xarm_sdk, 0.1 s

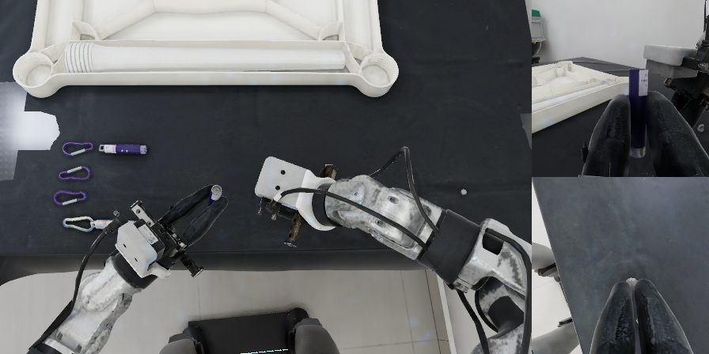R 289 -57 43, 23 52 -82, 92 -40 0, 3. L 283 30 134, 58 -80 13, -81 -58 1, 12. Camera 149 -8 719, 26 -5 -96, -11 -99 3
right.set_servo_cartesian([288.6, -57.4, 43.3, -179.8, -34.8, 66.4])
right.set_gripper_position(33)
left.set_servo_cartesian([283.4, 29.6, 134.4, 4.5, -82.4, 121.4])
left.set_gripper_position(129)

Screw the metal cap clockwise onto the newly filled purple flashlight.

right.set_servo_cartesian([288.8, -58.2, 48.7, -182.0, -35.1, 68.5])
right.set_gripper_position(0)
left.set_servo_cartesian([283.5, 29.1, 133.3, -3.6, -83.2, 128.1])
left.set_gripper_position(0)
